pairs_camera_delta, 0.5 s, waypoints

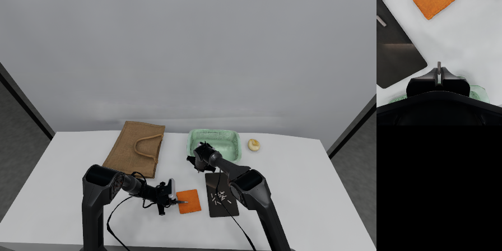R 60 219 1014, -2 52 85, -90 -38 21, 4. L -72 360 951, 63 47 62, -6 -77 64, 12. Camera 989, -2 -67 -74

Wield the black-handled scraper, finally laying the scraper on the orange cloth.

R: position x=+55 y=-90 z=+87 rotation rx=+10.7 ry=-14.9 rz=-20.9 grip=-4 | L: position x=+0 y=-1 z=-1 rotation rx=-0.5 ry=+0.1 rz=-0.2 grip=-12
